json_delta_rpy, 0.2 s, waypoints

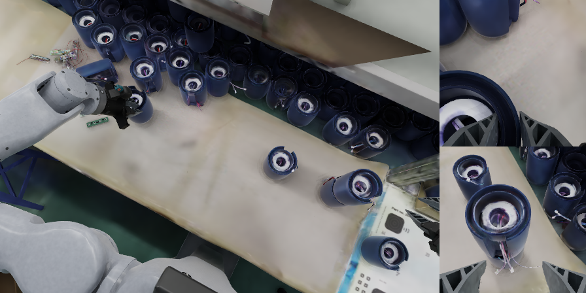R 390 -355 305, 26 56 -79, 91 -42 0, 40. L 343 394 131, 38 -32 -87, -64 -76 0, 16. Camera 153 19 1008, 22 11 -97, 45 -89 0

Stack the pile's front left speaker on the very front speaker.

{"right": {"position": {"x": -0.1, "y": 0.0, "z": -0.1}, "rotation": {"roll": 0.1, "pitch": 0.1, "yaw": 0.2}}, "left": {"position": {"x": 1.3, "y": -0.8, "z": 2.1}, "rotation": {"roll": 0.0, "pitch": -0.1, "yaw": -0.1}, "grip": 0.00}}
